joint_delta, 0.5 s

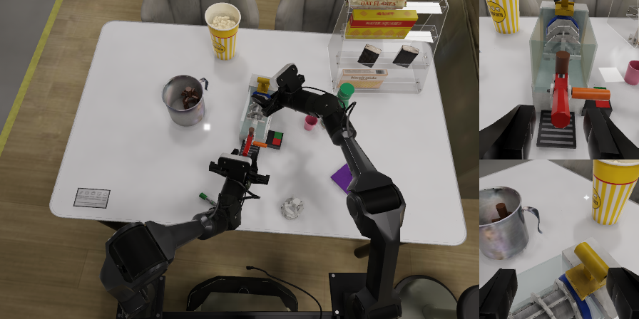R joints 15 129 -113 59 32 -68, 557 -14 189, 55 69 -47, 77 -64 -2, 67. L joints -53 108 -51 -56 -41 28, 370 38 135, 92 -18 -35, -19 -98 1, 35. Camera 13 40 978, 38 1 -92, 6 -100 1

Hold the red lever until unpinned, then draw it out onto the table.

R455359710532628351499 L521532469528506487499
